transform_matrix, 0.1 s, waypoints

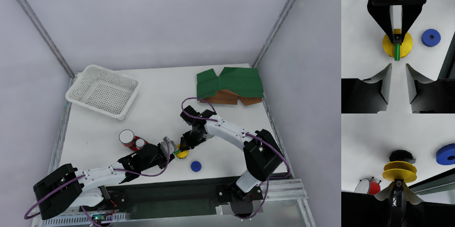R 206 -68 69, -10 20 -98, -89 -45 0, 17. L 175 -10 77, 39 -80 -46, -90 -44 1, 31. Camera -85 13 959, 48 -3 -88, -6 -100 0
right matrix: 0.439 -0.894 -0.096 0.206 -0.871 -0.449 0.198 -0.068 -0.220 -0.003 -0.976 0.069; gripper: 0.017
left matrix: 0.209 -0.896 0.392 0.175 -0.408 -0.444 -0.797 -0.010 0.889 0.007 -0.458 0.077; gripper: 0.031

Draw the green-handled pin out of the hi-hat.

right matrix: 0.435 -0.894 -0.101 0.205 -0.874 -0.447 0.192 -0.069 -0.217 0.005 -0.976 0.069; gripper: 0.000
left matrix: 0.180 -0.904 0.389 0.188 -0.379 -0.428 -0.820 -0.030 0.908 0.000 -0.420 0.083; gripper: 0.030
